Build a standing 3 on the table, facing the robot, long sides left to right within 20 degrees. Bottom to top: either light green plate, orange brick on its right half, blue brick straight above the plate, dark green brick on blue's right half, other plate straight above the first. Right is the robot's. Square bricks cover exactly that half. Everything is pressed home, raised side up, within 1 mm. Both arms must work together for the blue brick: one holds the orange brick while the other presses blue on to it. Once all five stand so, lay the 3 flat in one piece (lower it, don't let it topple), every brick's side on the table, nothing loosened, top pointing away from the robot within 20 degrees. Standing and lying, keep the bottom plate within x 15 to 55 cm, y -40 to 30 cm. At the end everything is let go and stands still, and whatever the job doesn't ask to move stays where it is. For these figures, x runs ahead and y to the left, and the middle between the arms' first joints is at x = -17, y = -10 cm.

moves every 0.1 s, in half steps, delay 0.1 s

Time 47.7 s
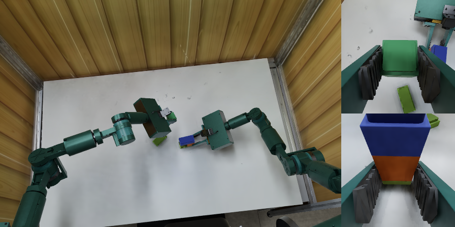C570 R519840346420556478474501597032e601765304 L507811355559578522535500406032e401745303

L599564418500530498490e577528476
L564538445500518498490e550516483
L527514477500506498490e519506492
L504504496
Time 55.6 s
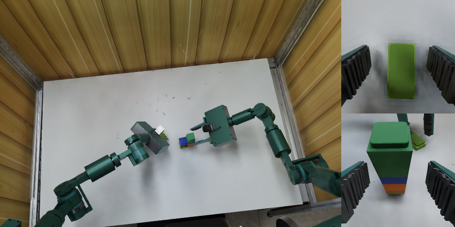C570 R520826347419556481478501597058e605770298 L486842352531590531571500430058e410764282

hold
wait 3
R500500498e500502496
R501500494e501504492
R499502492e503504492
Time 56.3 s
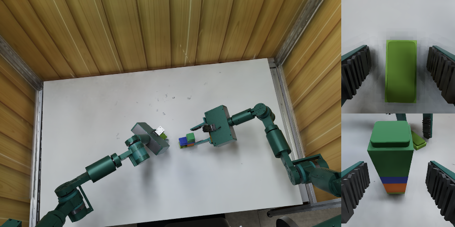C570 R521826347420556481477500597058e605770297 L486843352531590531571500429058e411765282

R498502496e503502494
hold
hold
hold
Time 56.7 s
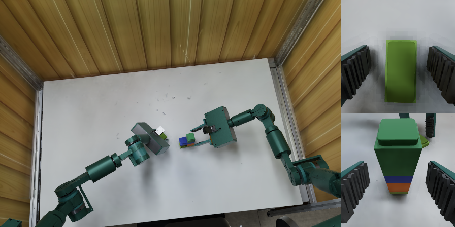C570 R521826346420557481477501597058e605770297 L486843352531590531571500429058e411765282

hold
R500500500500500500460 L500500500500500500460
R500500500500500500460 L500500500500500500460
R500500500500500500460 L500500500500500500460
R502500500500500500463 L500500500500500500463
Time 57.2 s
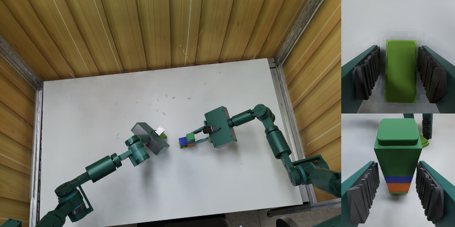C570 R521826346420556481477500597032e605770297 L486843352531590531571500429031e411765282

R500500500500500500469 L500500500500500500470
R500500500500500500469 L500500500500500500470
R500500500500500500469 L500500500500500500470
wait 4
L500480500
L500460500
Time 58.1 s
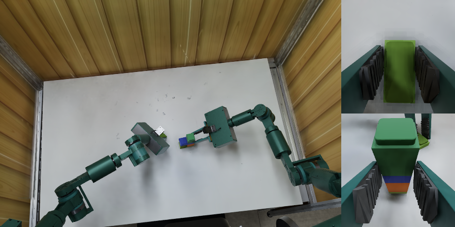C570 R521826346420556481477500597032e605770297 L486841351531590531570500429031e411764283

L521436496500516500490
L543418493502532502490
L551410491502536500490
L551412490500536500490
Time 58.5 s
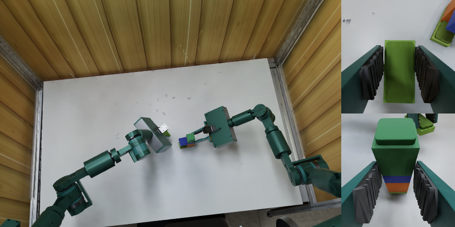C570 R521826346420556481477500597032e605770297 L493826350535590525556501417031e411759289

L551410490500536500490
L553408490500536500490
L551410490500536500490
L551410490500536500490
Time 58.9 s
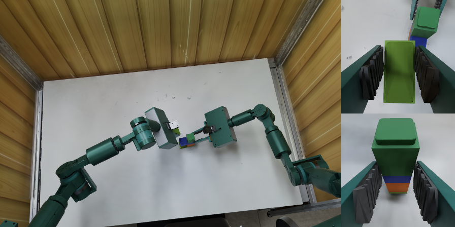C570 R521826346420556481477500597032e605770297 L504807347540590514531501405031e416751297

L531448495500520500490
L510484499
hold
hold
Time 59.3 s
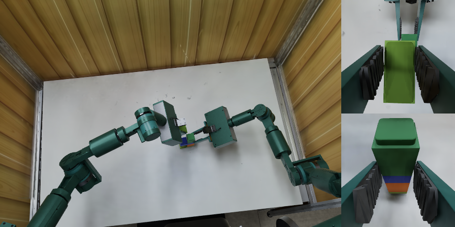C570 R521826346420556481477500597032e605770297 L508800347542590511523501403031e419745302

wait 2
L508506497e502496502
L527524491500502500490e509486507
L542544486498504500490e517478514
L543554489e521472514
